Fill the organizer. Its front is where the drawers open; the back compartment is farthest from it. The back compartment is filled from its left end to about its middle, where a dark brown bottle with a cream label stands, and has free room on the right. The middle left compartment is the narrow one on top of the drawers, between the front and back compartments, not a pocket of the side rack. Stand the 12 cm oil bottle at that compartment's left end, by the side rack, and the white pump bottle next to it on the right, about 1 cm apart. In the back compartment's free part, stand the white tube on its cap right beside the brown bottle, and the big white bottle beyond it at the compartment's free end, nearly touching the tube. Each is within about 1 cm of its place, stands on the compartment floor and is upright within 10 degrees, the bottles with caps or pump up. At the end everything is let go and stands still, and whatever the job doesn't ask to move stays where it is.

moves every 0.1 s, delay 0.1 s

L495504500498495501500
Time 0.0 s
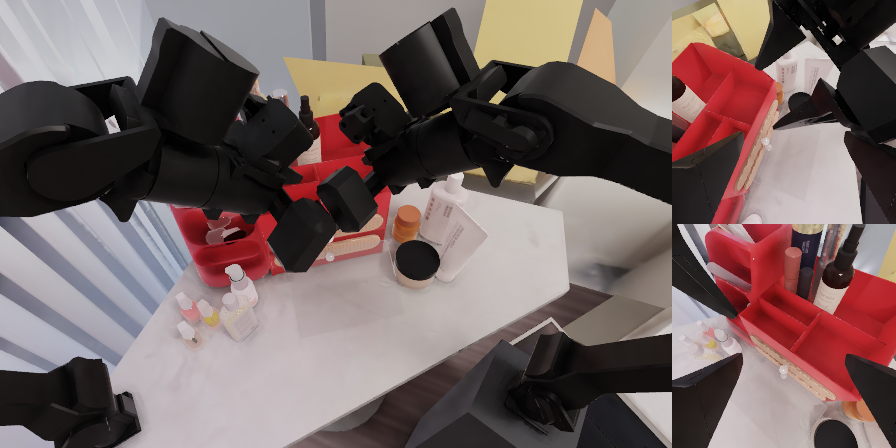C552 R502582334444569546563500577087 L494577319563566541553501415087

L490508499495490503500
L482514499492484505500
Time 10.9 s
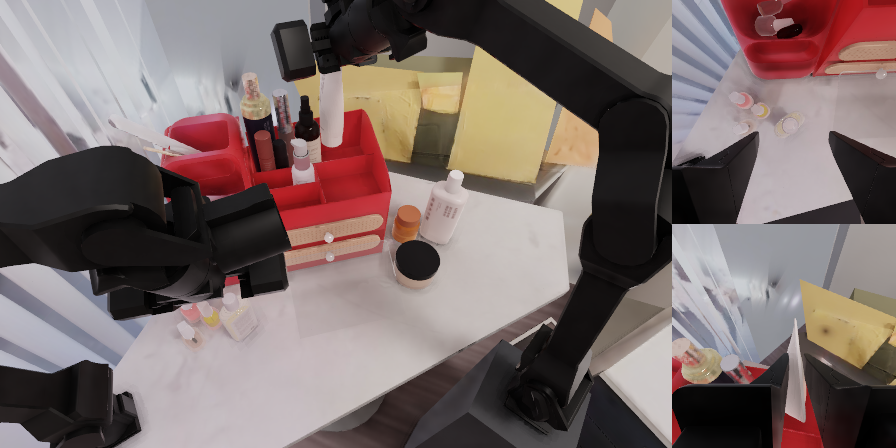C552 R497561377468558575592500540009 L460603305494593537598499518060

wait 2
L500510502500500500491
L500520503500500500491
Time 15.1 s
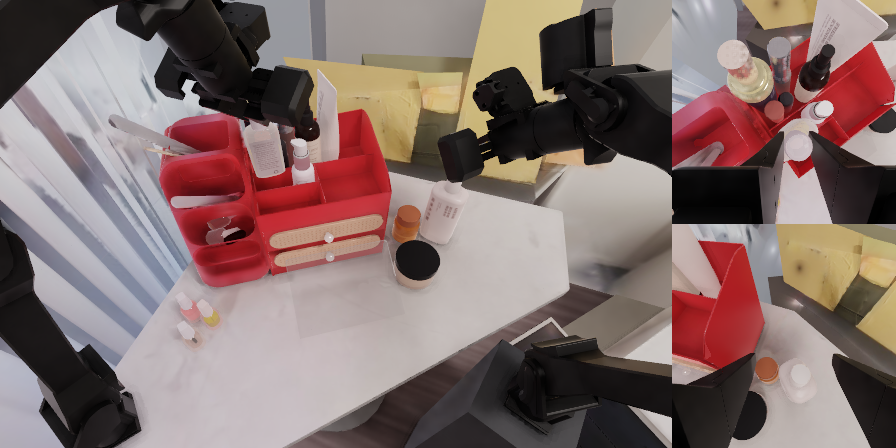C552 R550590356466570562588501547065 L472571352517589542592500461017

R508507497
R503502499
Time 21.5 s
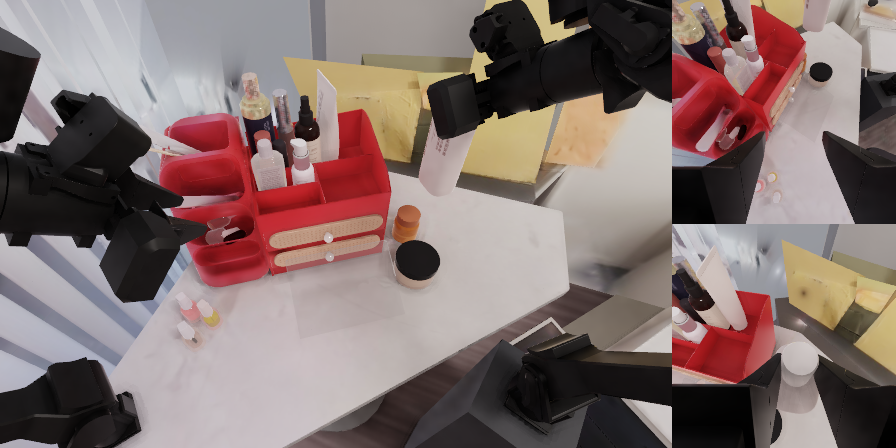C552 R538566354465565567589500546021 L460570308553571546565501424049

R454460478500505502490
R452462478500506502490
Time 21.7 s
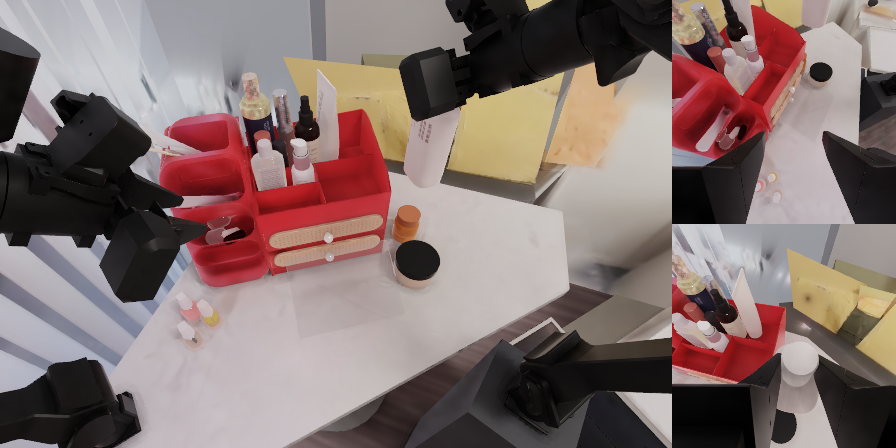C552 R529558350467565568590499544021 L460570308553571546565501424049

R450475495501505502490
R450488512500505502490
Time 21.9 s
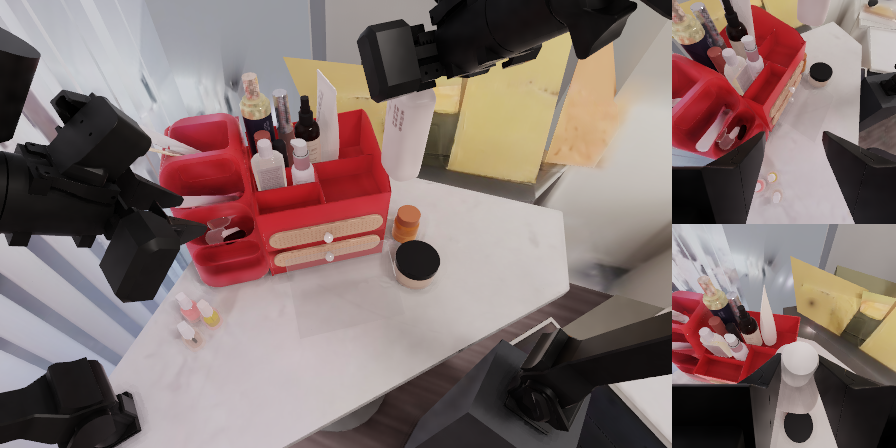C552 R519551347470565570592499540021 L460570308553571546565501424049

R468511530500504501490
R486525539
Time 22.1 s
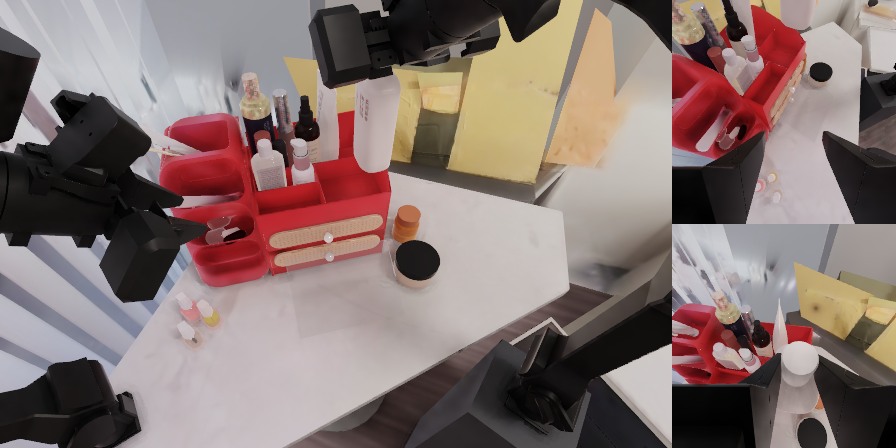C552 R509551351472565571593500538021 L460570308553571546565501424049

R498525534
R499517524
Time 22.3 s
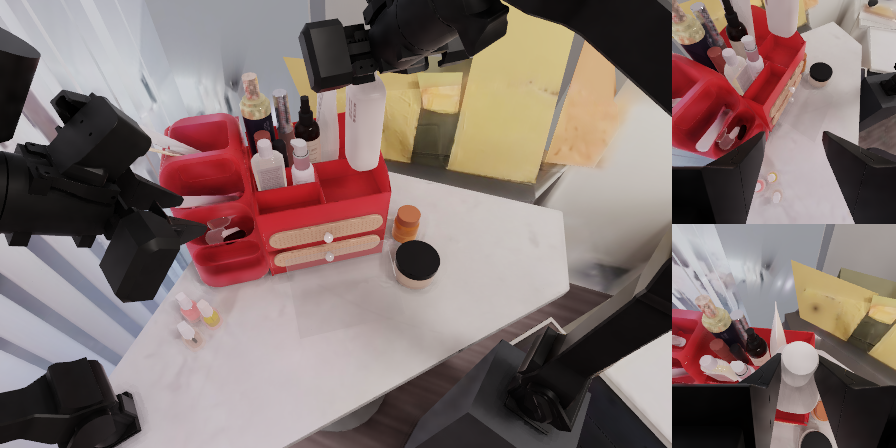C552 R508557359473565571593499536021 L460570308553571546565501424049

R499507510
R500500503
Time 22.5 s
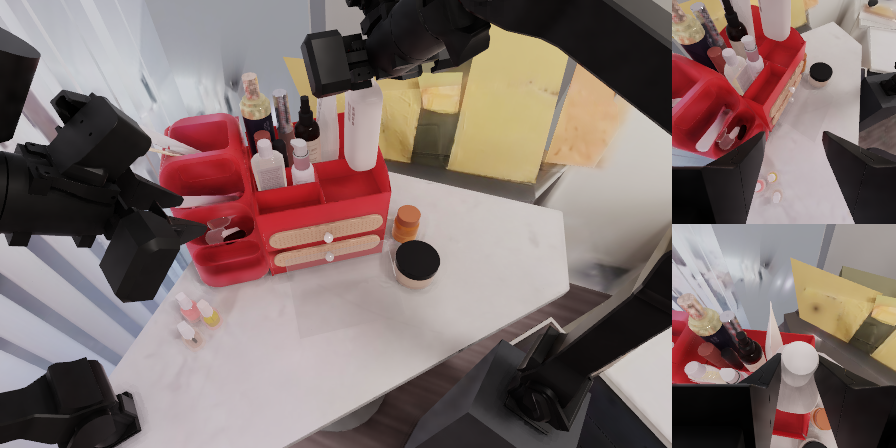C552 R508560363473565571593500536021 L460570308553571546565501424049

R500497500
R500497499
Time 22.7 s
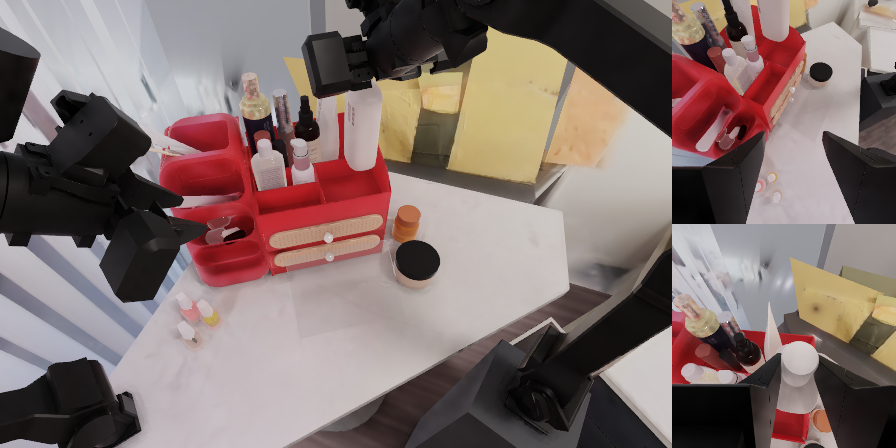C552 R508561363473565571593500536021 L460570308553571546565501424049

hold
hold
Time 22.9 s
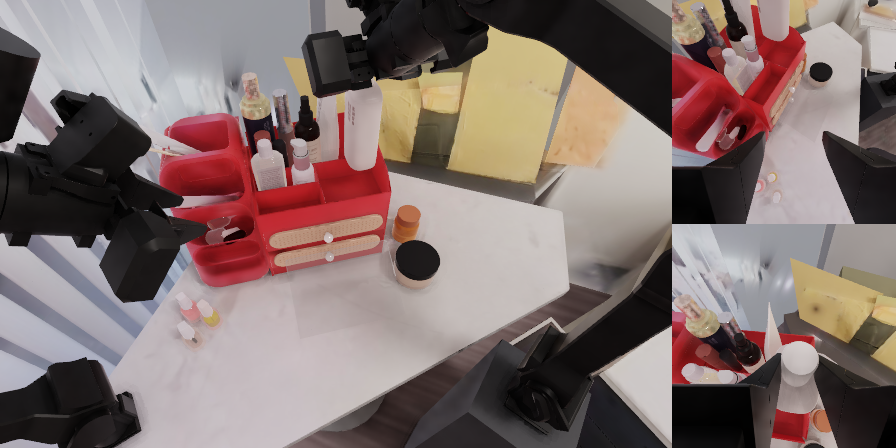C552 R508560363473565571593500536021 L460570308553571546565501424049

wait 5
R501500511500501500490
R501499522501502500490
R498499528
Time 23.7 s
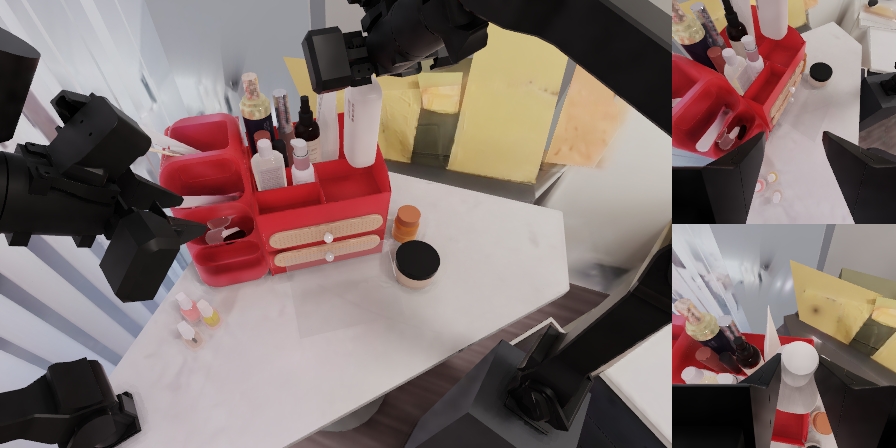C552 R508560365473565571593500535021 L460570308553571546565501424049

R495502529
R494501525
